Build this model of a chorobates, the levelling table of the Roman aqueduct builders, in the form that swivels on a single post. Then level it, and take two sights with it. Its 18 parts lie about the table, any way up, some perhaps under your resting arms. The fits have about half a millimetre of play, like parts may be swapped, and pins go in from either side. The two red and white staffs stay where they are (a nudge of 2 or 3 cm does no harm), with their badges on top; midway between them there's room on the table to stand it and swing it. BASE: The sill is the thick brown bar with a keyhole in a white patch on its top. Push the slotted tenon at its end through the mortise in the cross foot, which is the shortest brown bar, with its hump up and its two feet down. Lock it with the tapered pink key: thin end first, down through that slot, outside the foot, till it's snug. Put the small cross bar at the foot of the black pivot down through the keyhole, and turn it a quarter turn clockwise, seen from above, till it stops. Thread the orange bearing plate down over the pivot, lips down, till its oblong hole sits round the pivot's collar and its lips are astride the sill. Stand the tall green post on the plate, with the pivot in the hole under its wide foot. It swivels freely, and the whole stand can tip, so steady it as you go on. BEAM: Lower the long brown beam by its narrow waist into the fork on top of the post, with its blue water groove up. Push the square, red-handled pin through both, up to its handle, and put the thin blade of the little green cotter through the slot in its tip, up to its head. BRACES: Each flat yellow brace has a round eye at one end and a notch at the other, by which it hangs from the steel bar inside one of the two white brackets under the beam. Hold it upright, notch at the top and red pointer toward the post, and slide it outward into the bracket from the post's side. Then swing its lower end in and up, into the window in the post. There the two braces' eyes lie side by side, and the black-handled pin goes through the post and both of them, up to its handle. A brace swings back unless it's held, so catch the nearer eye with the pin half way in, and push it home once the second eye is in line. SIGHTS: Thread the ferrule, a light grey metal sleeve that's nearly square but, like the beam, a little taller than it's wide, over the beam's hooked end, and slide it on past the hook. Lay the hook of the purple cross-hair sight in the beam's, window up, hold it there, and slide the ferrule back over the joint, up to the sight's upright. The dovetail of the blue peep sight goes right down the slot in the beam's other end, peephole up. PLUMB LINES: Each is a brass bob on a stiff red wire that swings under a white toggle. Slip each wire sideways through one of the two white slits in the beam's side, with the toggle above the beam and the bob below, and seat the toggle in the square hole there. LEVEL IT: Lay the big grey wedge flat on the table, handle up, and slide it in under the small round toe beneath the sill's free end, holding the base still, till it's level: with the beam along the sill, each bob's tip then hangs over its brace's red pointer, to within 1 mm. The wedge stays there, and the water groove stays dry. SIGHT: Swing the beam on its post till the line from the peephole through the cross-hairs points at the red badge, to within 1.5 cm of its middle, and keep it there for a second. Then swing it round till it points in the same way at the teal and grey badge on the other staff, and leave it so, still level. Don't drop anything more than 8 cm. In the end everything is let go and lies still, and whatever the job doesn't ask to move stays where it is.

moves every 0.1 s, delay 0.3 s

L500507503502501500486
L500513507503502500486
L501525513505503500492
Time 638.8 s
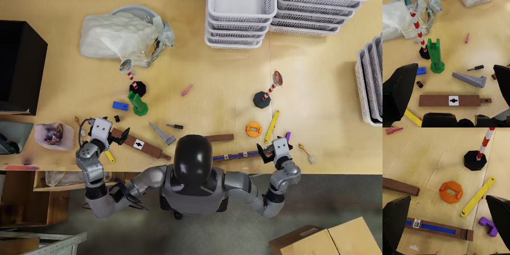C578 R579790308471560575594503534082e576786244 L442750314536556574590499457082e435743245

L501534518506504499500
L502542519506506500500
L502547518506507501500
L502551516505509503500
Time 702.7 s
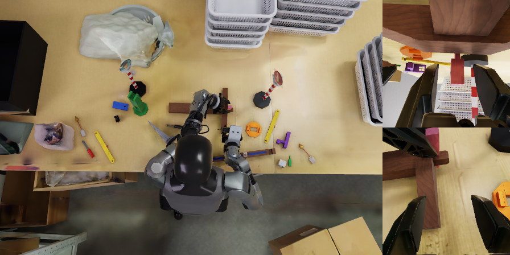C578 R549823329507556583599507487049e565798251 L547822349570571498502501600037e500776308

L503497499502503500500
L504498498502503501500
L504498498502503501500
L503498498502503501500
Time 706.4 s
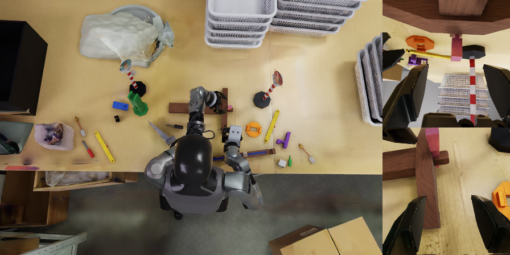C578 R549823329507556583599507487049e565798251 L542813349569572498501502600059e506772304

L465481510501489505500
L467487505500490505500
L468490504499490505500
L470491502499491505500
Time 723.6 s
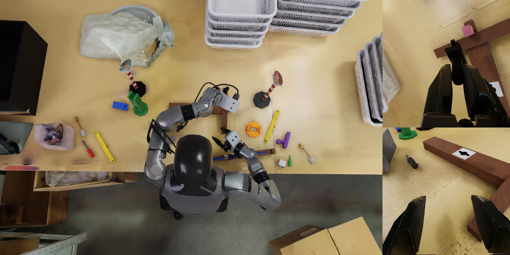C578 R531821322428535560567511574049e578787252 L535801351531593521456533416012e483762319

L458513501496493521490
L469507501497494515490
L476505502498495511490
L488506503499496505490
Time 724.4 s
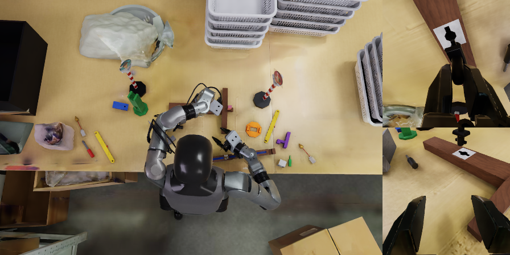C578 R531821322428535560567511574049e578787252 L510816350481598509457500410012e483763318

L504501501
L503499501
L503498501
L503498501
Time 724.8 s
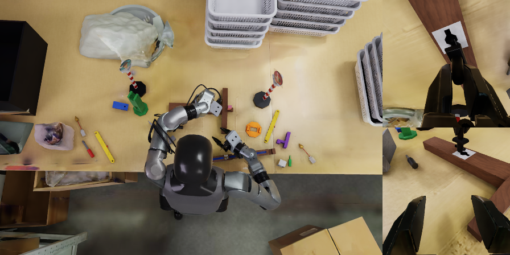C578 R531821322428535560567511574049e578787252 L509819350480598509457499410012e485764318

L503498501
L503498501
L503498501
L503498501
L503498501
L502499501
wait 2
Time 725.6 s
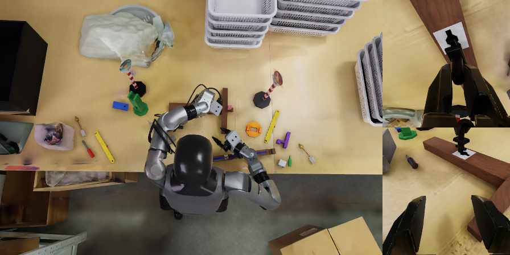C578 R531821322428535560567511574049e578787252 L510819351481598509457500410012e485764318

hold
hold
L504500498501501499490
L506501497
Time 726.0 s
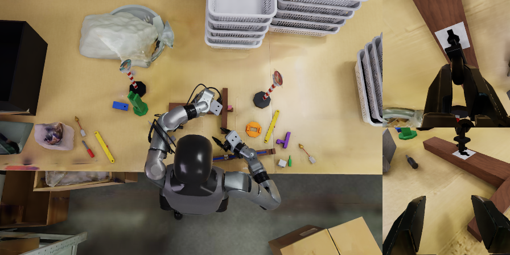C578 R531821322428535560567511574049e578787252 L510819351482598509458500409012e485764318

L506501497501501499490
L504500498
L502500499
hold
hold
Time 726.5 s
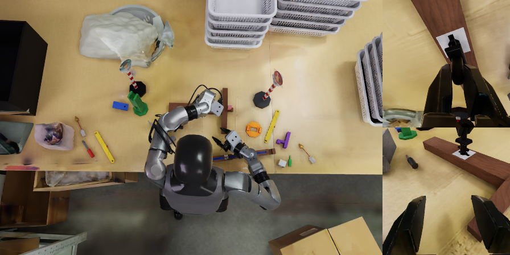C578 R531821322428535560567511574049e578787252 L511819350483598510457502410012e485764318

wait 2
L501502499
L501504499
L500505500
L500506501
L500504501
L499504501
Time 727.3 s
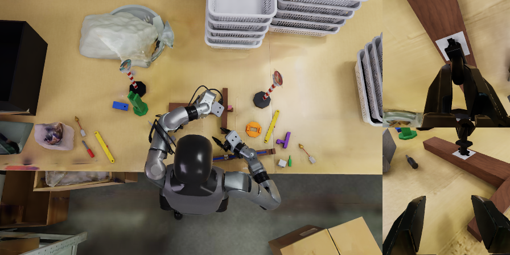C578 R531821322428535560567511574049e578787252 L512820350483598510457502410012e485764318

L500504500
L500504500
L499504500
L500504500
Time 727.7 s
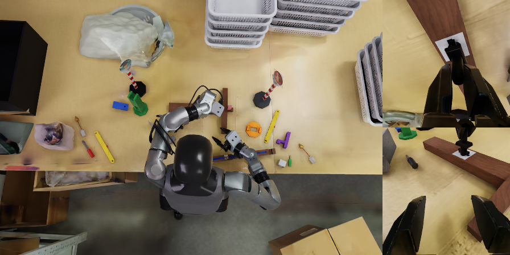C578 R531821322428535560567511574049e578787252 L512820350483598509458501409012e486764318

L500504500
L499504501
L500504500
L500504500
L500504500
L500504500
L499504500
L500506500
L500507500
L500507501
L500507500
L499507500
L500507500
L500507500
L499507500
L500507500
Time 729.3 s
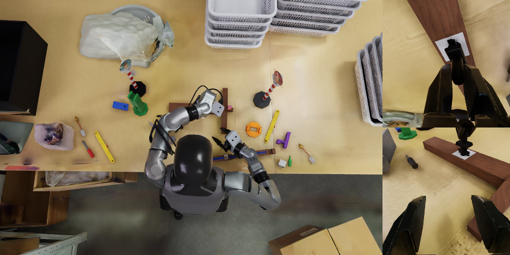C578 R531821322428535560567511574049e578787252 L512820350483598509458501409012e486764318

L500507500
L500507500
L500507500
L500507500
L500507500
L500507500
L500504500
L499501500
L499498500
L499495500
L499495500
L498496501
L498498501
L499498501
L499498501
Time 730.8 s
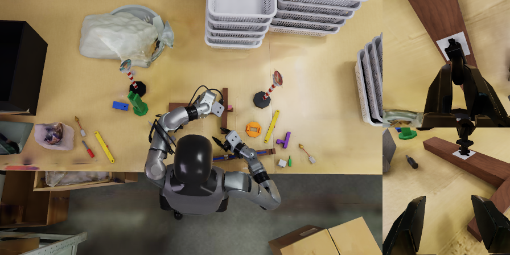C578 R531821322428535560567511574049e578787252 L512819350484598510457502410012e485764318

L499498502
L499498501
L499498501
L499498501
L499498501
L499498501
L499498501
L499498502
L498498502
L497498502
L497498502
L498498502
L499499501
L499499501
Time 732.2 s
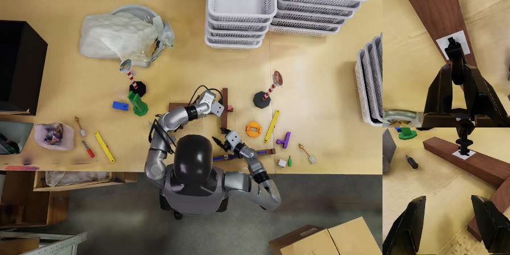C578 R531821322428535560567511574049e578787252 L512819350484598510457502410012e485764318

hold
L499499501
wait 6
L499501501
L500503500
L500505500
L500507500
L500506500
L500504500
L500503499
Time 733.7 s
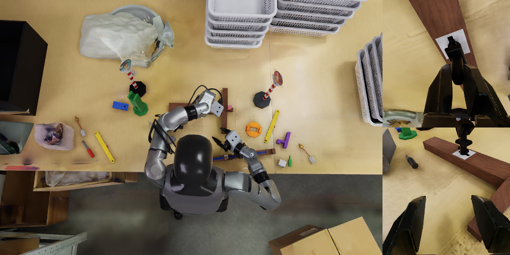C578 R531821322428535560567511574049e578787252 L511820350483598510457502410012e485764318

L500503499
L501503499
L500503500
L500503500
L501503499
L500503499
L500503500
L501503499
L500503500
L500503499
L500499499
L500495499
L500496500
L500497500
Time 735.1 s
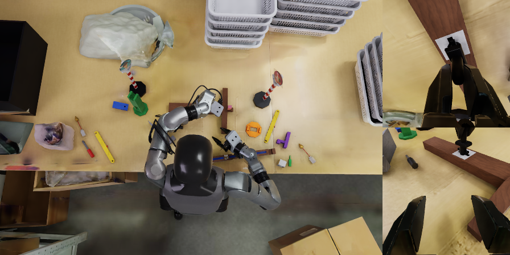C578 R531821322428535560567511574049e578787252 L511820350483598509457501410012e485764318

hold
hold
hold
L500501500501498500490
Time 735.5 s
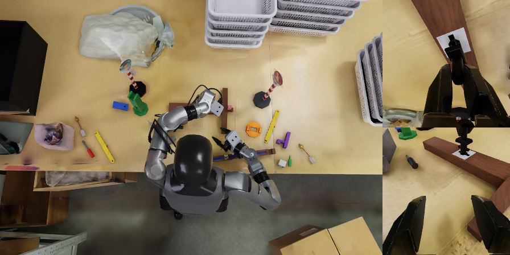C578 R531821322428535560567511574049e578787252 L511819350483598510457502410012e485764318

L499502501502495501490
L500502501502496501490
L500503500
L498502501
L499502500
L499502500
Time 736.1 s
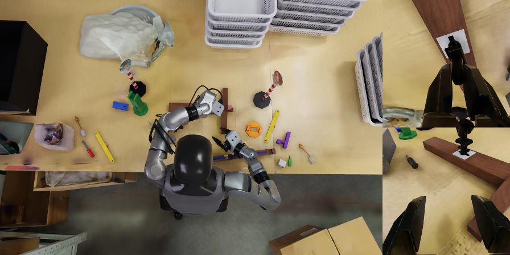C578 R531821322428535560567511574049e578787252 L512819350482598511460503409012e486764318

L499502500
L499502500
L499502500
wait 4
L501503500
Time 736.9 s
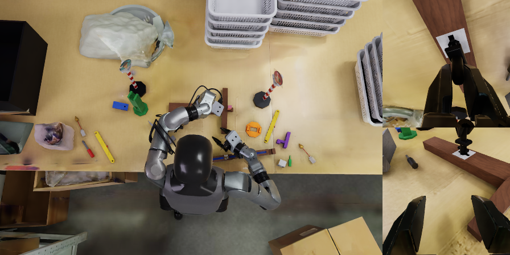C578 R531821322428535560567511574049e578787252 L511819350482598511460503408012e486764318

L501505500
L501506500
L501506499
L501504499
L501502498
L501501498
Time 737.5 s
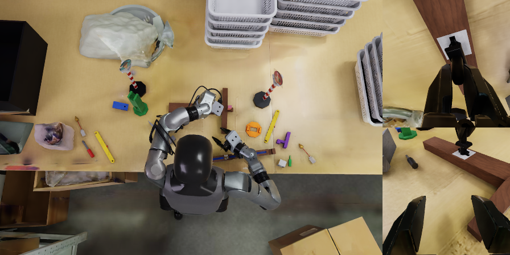C578 R531821322428535560567511574049e578787252 L511821351482598511461503408012e486765318

hold
hold
hold
hold
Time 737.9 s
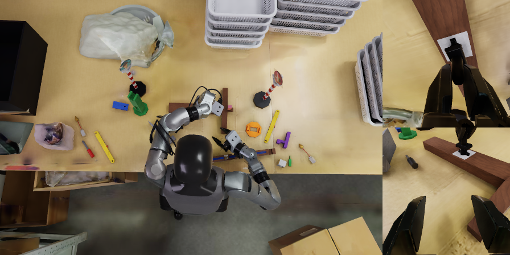C578 R531821322428535560567511574049e578787252 L511821351482598511461504408012e486766317

L501504499
L501507499
L501507499
L500510498
L500512498
L500514499
L500513498
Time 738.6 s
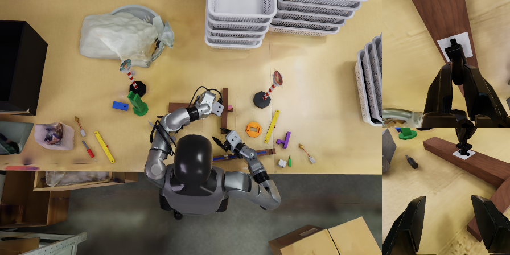C578 R531821322428535560567511574049e578787252 L511822351482598511462503408012e487766317

L500512498
L500502498
L500502499
L500502498
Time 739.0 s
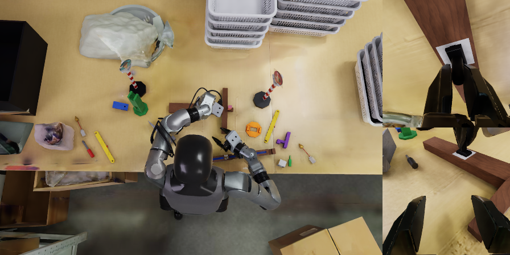C578 R531821322428535560567511574049e578787252 L512825351482598512461504408012e487768317

L500502499
L500502499
L500501499
L500502498
L500502498
L500502499
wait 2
L501502498500507500506
L501502498500515500500
L500501498500521500500
L501502498501523500500
L500501499501522500500
L500501498501522501500
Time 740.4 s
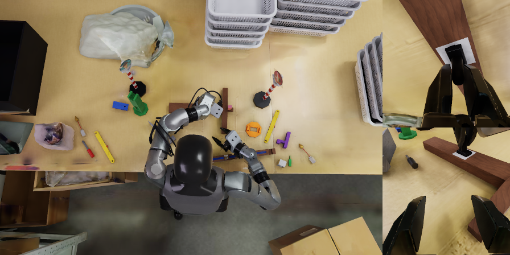C578 R531821322428535560567511574049e578787252 L512825351484598513453504412012e485767317

L500501498501522501500
L501502497501522501500
L501502497501522500500
L501501497500522500500
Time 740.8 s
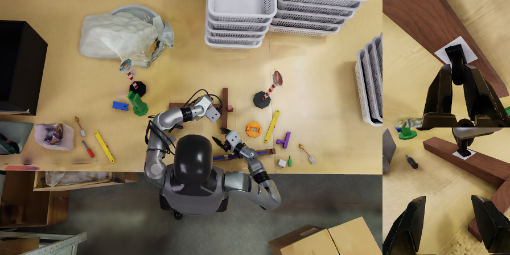C578 R531821322428535560567511574049e578787252 L512825351489598519432506427012e480766319

L500501498500522501500
L500502497500522501500
L500502497501523501500
L500502496500523500500
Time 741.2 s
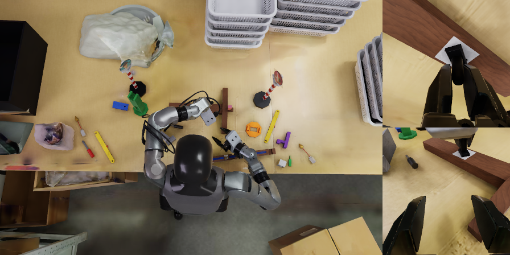C578 R531821322428535560567511574049e578787252 L512825351494597523416508447012e475764319

L500501497500522501500
L500502496500522501500
L500502496500522501500
L499501497500522500500
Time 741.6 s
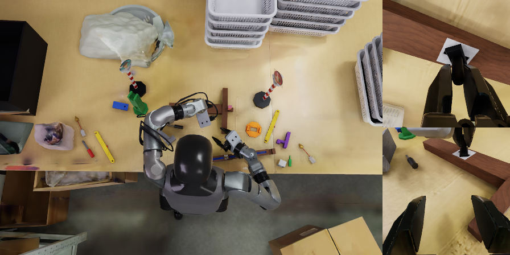C578 R531821322428535560567511574049e578787252 L512825351501597526405509470012e472763320

L499501496500523501500e493501499
L499502496500523501500e494502500
L499501497500522501500
L499501497500522500500
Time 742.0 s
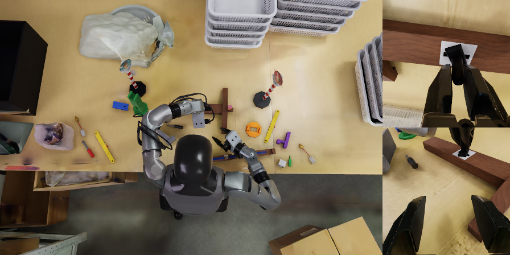C578 R531821322428535560567511574049e578787252 L512825351507596527400509496012e470761319

L499501497500522500500
L498501497500522501500
L498501497501522501500
L498501497501522501500
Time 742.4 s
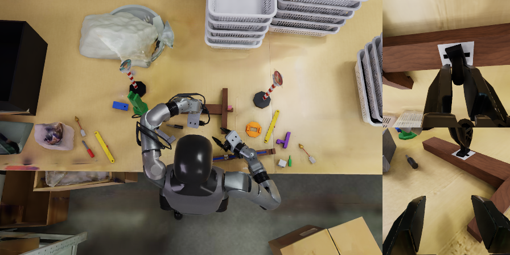C578 R531821322428535560567511574049e578787252 L512825351514596526403508522012e469761319

L499501497500515501500
L498502498499507501500
L499501498
L499501498
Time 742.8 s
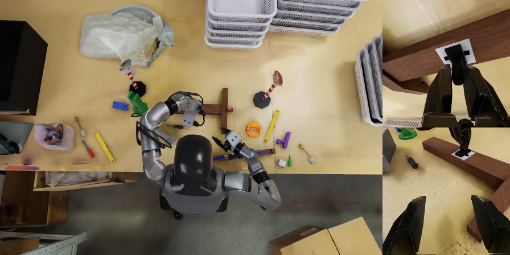C578 R531821322428535560567511574049e578787252 L512825350520595523411508545012e469760319

L499501498
L499501498
L499501498
L499501498
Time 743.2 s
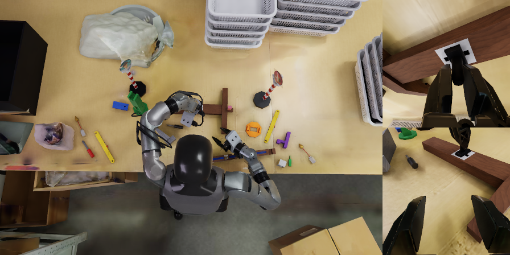C578 R531821322428535560567511574049e578787252 L512825350521595522413508548012e470759319

L499501498
L499501498
L499501498
L499501498
L499501498
L499501499499500500526
L500500500500500500526
L503498503501499498516
L504496505502499498500
L504496505502499498500
L503496505502499498500
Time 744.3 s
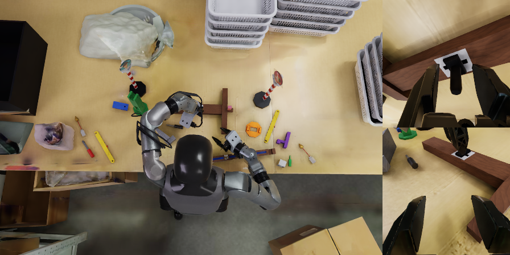C578 R531821322428535560567511574049e578787252 L511826348519596519413507549036e470760319

L503496506502499498500
L503496505502499498500
L502496506502498499500
L502496505502498499500
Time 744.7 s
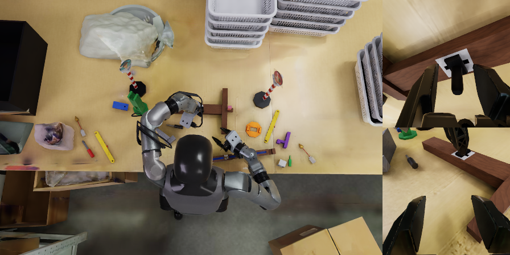C578 R531821322428535560567511574049e578787252 L512826348520596519413508550037e470760319

L502496505502498499500
L502496505502499498500
L503496505502499498500
L503496505502499498500
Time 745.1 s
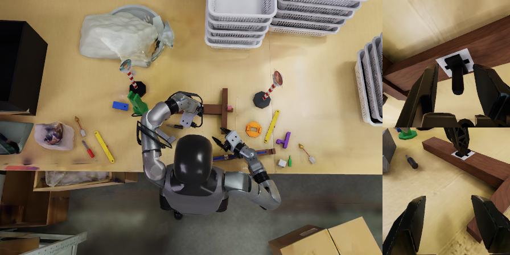C578 R531821322428535560567511574049e578787252 L512826348519596519414508550037e470760319

L502495505502498498500
R504500501499498497533 L503495505502498498500
R508501501498497494533 L503496505502498498500
R515502503495494488520 L503496506502499498500
R518501504494493486500 L503496505502499498500
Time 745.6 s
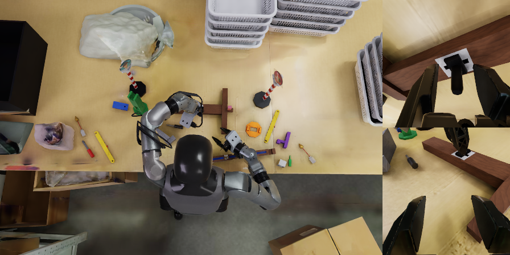C578 R531821322428535560567510574055e579786253 L511826348519596519413507549037e470760319

R525501505492491481500 L503496505
R529503505490490478500 L503496505502499498500
R535503506489489475500 L503496505502499498500
R537505505487489473500 L503496505502498498500
